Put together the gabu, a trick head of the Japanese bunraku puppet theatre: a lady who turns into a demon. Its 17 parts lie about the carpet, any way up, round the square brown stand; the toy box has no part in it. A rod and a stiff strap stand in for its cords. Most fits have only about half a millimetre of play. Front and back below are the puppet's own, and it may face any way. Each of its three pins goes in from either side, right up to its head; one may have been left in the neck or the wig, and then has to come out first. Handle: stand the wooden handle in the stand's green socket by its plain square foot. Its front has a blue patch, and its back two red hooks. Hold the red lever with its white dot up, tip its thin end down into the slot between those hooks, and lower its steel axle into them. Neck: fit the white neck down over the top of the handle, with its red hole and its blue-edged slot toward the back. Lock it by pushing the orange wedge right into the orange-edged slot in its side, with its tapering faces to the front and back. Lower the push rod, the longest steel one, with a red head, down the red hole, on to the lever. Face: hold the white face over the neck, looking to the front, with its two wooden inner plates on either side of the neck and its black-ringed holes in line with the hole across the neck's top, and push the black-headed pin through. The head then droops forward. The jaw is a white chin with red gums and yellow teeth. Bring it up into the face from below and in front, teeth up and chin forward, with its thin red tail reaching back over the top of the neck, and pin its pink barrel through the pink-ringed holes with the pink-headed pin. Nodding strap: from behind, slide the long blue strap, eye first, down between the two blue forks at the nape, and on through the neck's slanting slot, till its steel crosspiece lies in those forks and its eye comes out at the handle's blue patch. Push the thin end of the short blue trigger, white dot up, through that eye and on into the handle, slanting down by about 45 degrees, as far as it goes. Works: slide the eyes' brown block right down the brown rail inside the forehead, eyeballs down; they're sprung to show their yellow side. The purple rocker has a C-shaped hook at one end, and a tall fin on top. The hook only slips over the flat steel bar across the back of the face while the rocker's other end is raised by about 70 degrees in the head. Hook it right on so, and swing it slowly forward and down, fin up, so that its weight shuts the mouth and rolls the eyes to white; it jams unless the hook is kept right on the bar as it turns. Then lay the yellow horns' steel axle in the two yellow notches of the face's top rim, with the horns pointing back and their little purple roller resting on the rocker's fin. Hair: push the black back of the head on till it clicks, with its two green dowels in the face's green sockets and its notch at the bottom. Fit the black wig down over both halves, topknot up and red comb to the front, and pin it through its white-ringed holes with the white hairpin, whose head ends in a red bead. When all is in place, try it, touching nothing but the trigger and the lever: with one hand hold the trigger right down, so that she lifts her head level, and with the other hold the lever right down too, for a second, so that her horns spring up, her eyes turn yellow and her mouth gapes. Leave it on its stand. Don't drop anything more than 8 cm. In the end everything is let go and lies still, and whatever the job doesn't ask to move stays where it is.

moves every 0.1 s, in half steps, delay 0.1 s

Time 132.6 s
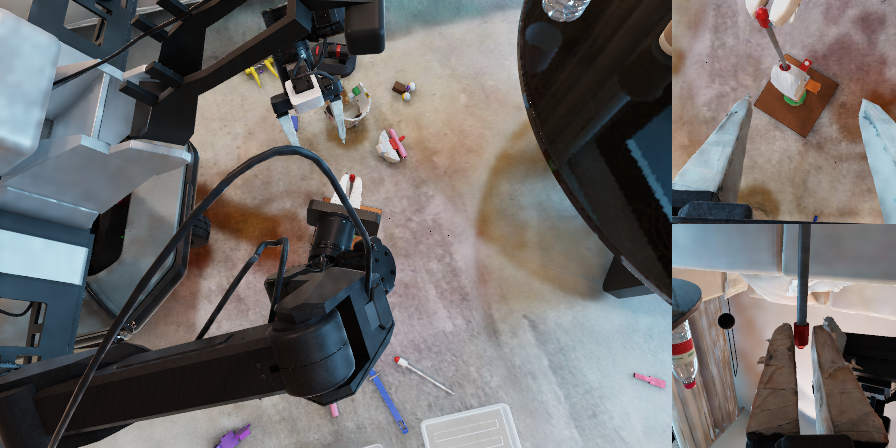C570 R508667330521526594402499522009 L495664344529574439405511469069

hold
hold
hold
hold
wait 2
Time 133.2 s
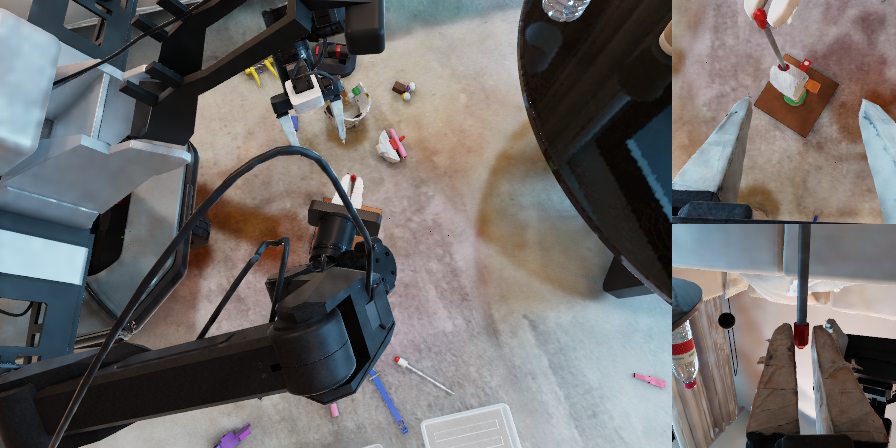C570 R509667330521525594402500522009 L495664344529574439405511469069

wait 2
R500516500
R500532500
R498552498
R498560498
